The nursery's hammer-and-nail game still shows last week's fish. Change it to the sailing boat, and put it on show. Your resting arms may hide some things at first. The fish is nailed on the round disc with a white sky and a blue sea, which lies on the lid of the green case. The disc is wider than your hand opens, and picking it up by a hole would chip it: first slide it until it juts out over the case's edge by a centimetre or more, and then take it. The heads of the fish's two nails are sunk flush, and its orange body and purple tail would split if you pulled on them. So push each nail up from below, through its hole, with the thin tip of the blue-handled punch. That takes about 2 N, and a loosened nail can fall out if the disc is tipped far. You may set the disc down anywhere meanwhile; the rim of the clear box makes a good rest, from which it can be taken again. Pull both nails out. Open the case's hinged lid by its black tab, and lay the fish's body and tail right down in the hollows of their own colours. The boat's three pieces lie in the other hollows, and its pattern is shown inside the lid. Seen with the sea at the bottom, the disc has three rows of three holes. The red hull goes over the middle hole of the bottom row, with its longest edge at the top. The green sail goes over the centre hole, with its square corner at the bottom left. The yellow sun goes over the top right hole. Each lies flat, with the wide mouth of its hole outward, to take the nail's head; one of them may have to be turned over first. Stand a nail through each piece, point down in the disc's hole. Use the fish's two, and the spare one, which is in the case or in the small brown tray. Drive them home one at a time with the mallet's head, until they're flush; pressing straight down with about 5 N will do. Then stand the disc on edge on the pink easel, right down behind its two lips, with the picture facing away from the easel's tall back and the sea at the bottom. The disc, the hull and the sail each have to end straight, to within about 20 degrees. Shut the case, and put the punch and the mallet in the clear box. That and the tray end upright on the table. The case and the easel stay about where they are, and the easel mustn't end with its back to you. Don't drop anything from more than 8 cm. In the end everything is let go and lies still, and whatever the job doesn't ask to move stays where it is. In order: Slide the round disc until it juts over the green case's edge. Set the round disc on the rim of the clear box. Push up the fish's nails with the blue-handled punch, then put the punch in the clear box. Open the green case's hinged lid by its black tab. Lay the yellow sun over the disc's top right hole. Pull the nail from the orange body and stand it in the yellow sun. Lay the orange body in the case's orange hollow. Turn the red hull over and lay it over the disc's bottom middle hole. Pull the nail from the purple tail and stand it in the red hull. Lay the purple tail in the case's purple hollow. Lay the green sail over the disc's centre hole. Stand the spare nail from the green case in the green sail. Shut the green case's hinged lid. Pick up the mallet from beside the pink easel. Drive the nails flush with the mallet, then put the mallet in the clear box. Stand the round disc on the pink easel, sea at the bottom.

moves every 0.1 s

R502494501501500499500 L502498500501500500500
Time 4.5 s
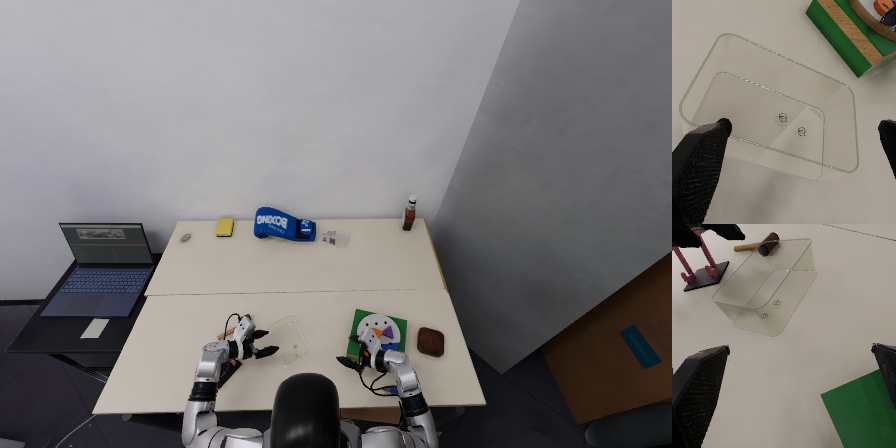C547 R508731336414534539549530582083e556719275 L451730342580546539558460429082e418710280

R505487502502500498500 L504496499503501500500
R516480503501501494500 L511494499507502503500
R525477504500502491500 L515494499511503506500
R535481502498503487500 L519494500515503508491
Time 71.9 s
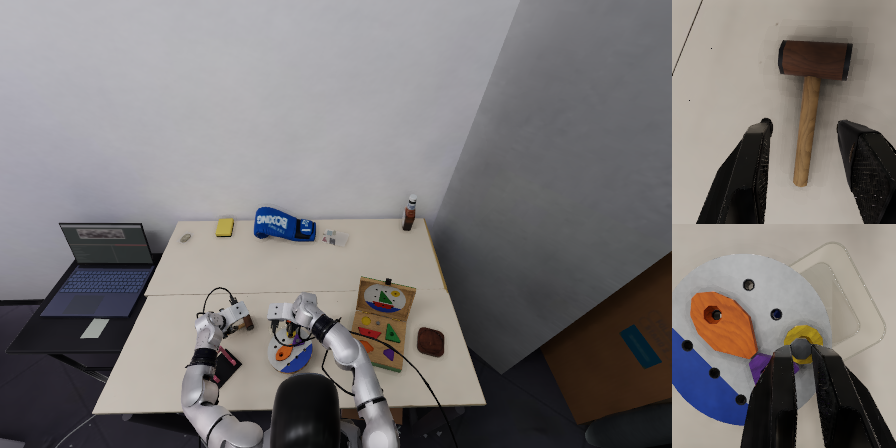C547 R464726348460591498500503600011e508679314 L414739360511590542556530422036e419695295

R503504503
R503502503
R503502502
R503502503
R503502503
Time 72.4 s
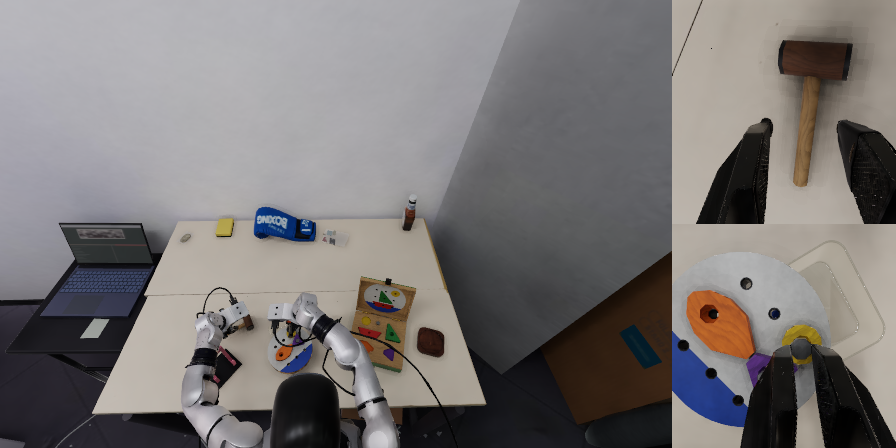C547 R464726349460591498500502600011e509679314 L414739360511590542556530422036e419695295

R503502502
R502502501
R501501500
hold
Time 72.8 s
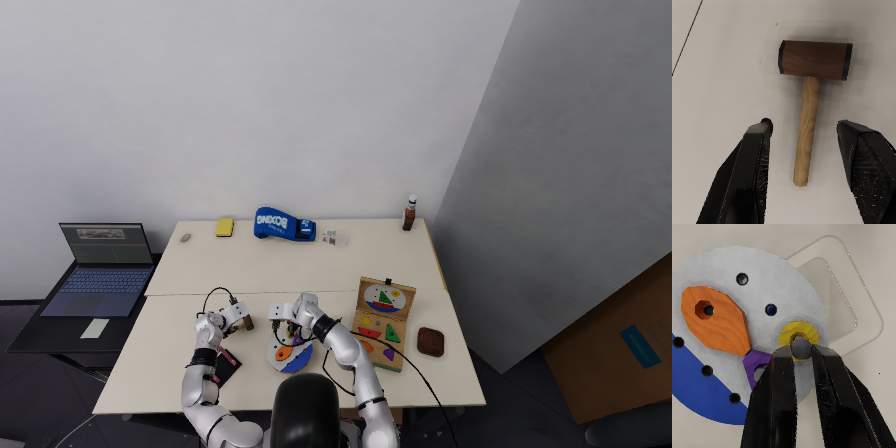C547 R465727349460592499500501600011e509680314 L414739360511590542556530422036e419695295

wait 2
R501502500
R501505500499501500490
R501506500
R501506501
R500506501
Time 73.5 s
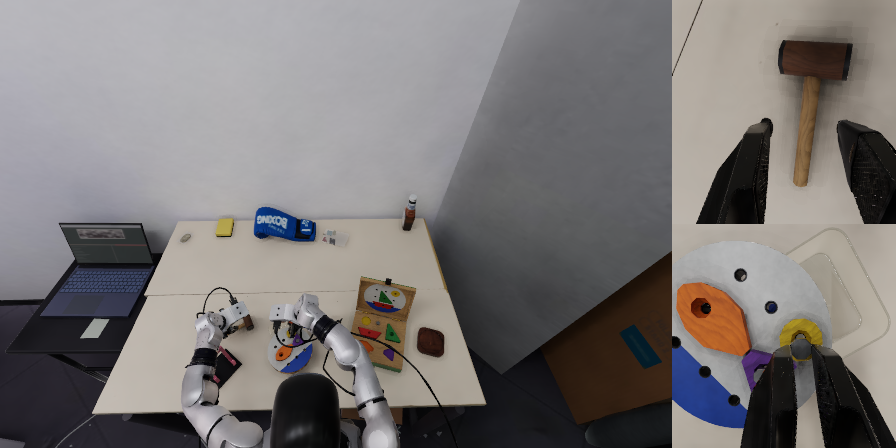C547 R465729349460592498501503600011e509681314 L414739360511590542556530422036e419695295

R500506501
R499505500
R499505500
R499505500
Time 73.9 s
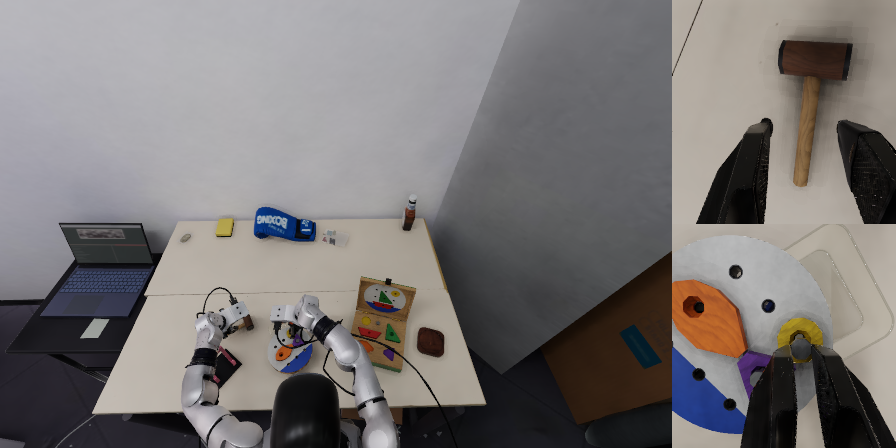C547 R465730349460592498501502600011e509682314 L414739360511590542556530422036e419695295

R499506500
R500505500
R500506500
R500505500
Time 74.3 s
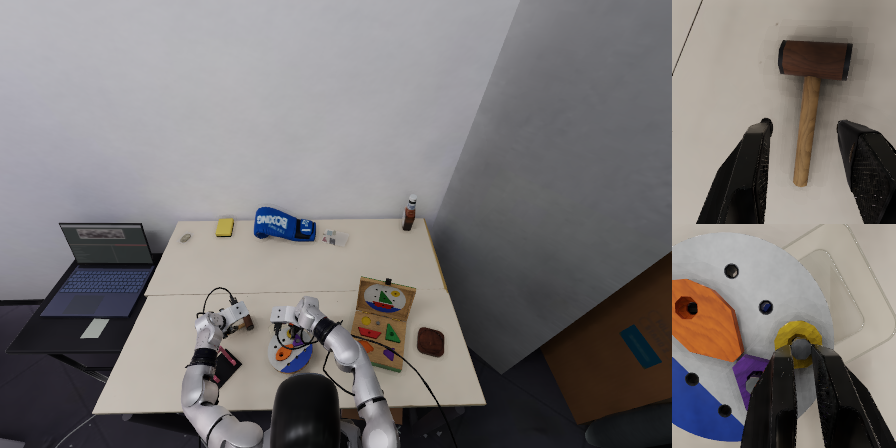C547 R465732349460592499501502600011e509683314 L414739360511590542556530422036e419695295

R500504500
R499502500
R499501500501499500490
hold
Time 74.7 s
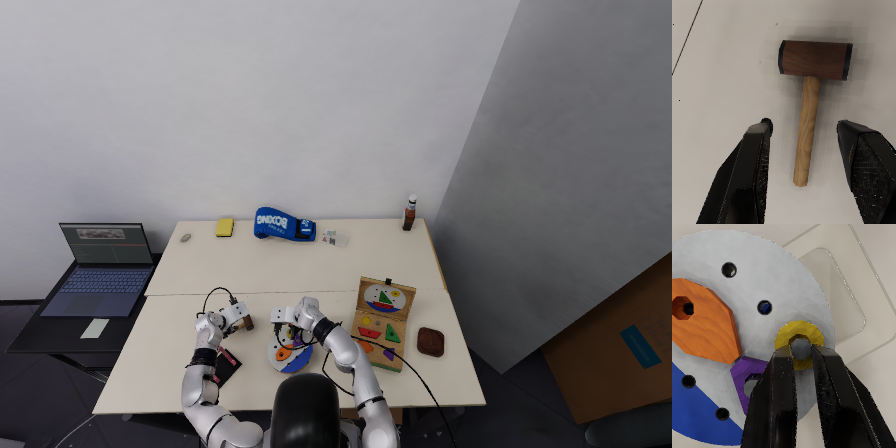C547 R465733349460592499501502600011e508683314 L414739360511590542556530422036e419695295

hold
R500500500500500500514
R500500500500500500514
R500500500500500500511
